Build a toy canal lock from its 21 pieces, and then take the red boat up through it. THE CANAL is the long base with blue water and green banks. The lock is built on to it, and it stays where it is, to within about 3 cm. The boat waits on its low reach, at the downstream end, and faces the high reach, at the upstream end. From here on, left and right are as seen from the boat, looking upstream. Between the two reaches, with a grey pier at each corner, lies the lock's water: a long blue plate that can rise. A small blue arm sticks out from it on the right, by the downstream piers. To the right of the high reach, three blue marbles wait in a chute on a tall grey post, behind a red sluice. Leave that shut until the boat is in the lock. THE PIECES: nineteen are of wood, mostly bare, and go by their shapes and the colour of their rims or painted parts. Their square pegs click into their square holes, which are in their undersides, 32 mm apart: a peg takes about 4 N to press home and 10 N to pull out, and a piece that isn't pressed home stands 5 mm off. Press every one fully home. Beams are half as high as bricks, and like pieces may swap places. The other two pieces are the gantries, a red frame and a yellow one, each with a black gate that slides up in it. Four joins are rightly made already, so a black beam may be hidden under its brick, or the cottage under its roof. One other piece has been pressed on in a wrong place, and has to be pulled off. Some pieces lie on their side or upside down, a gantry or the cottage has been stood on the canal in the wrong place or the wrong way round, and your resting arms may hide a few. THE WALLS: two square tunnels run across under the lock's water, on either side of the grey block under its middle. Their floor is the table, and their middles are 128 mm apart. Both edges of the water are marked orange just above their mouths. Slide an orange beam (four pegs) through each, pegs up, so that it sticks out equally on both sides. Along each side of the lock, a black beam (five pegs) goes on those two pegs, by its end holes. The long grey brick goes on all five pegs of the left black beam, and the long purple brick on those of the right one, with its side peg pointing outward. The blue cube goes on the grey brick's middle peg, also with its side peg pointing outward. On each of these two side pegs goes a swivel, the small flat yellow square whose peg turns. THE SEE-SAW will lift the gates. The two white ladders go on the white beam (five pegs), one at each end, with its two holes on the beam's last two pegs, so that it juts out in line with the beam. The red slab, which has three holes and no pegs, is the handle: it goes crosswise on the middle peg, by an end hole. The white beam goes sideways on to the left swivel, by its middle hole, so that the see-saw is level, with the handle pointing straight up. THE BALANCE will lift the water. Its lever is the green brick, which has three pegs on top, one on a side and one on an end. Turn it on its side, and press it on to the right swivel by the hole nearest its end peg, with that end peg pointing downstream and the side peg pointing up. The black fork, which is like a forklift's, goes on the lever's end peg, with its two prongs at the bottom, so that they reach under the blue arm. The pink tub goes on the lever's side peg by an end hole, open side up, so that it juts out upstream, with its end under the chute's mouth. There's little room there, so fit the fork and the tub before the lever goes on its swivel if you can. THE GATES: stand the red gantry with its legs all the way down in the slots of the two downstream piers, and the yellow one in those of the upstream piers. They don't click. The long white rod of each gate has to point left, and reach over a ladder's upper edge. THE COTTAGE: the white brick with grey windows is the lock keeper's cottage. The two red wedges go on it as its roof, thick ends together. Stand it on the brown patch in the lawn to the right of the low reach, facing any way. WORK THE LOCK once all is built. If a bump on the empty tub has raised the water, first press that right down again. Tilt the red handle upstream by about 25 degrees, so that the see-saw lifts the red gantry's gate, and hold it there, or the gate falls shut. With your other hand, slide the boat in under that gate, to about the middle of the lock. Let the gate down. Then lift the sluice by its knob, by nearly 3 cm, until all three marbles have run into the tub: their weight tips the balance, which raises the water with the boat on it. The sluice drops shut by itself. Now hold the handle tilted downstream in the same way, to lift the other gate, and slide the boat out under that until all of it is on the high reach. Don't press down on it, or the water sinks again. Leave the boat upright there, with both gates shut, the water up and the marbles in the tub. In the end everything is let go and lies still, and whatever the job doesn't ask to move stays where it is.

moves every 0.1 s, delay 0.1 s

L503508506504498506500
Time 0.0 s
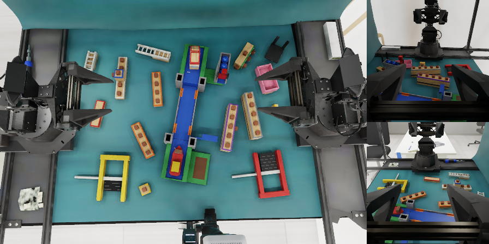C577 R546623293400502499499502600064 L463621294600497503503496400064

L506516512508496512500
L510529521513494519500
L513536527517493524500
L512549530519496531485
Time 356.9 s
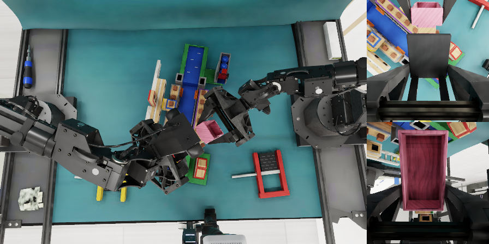C577 R517652278440571464550498414052 L502637266542587525553499415051

L501498503
hold
hold
hold
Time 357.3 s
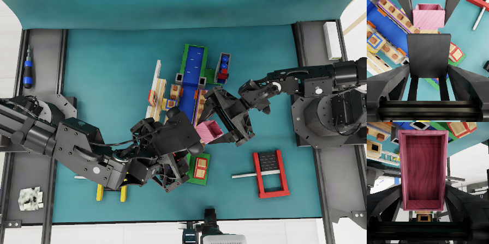C577 R517652278440571464550498414052 L502637267542587525553499415051

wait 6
L502503501
L504506501500500501490
L504506502
L503505501
L502505499
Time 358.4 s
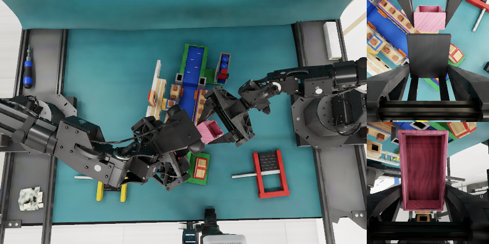C577 R517652278440571464550498414052 L503637268542587525553499415051

L502505498
L502505498
L502505498
L501503498
L501501499
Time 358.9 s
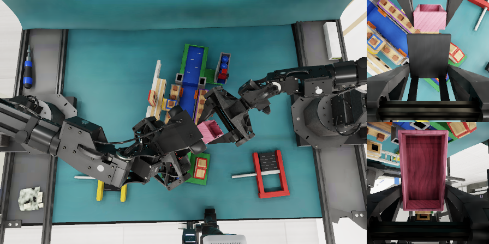C577 R517652278440571464550498414052 L503638267541588526553500415051

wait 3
L501500499
hold
hold
L501500499
L501501500
L501502500
L501502501
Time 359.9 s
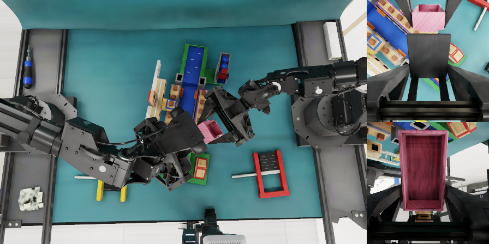C577 R517652278440571464550498414052 L504639267541588525553500415051

L500503502
L500503502
L500503503
L499504503
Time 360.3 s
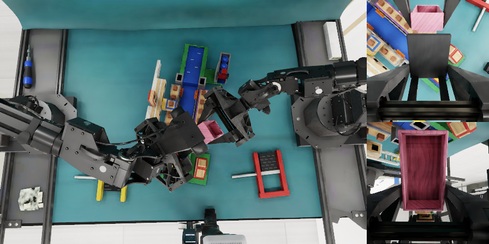C577 R517652278440571464550498414052 L504639267542587525552499415051

L499504503
L499504503
L499504503
L499504504
L499503504
L499503503
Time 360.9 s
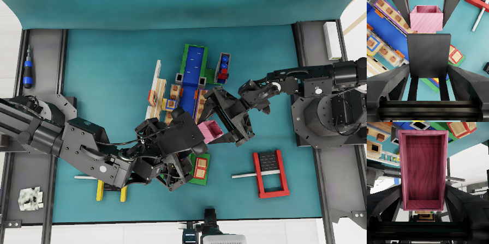C577 R517653278440571464550498414052 L504639267542587525552499415051

L499502502
L499502502
L499502502
L499501502
R500499498 L500501502
L500501502
L499498500
L499494498500500499490
L498492497
L498490496
L498490496
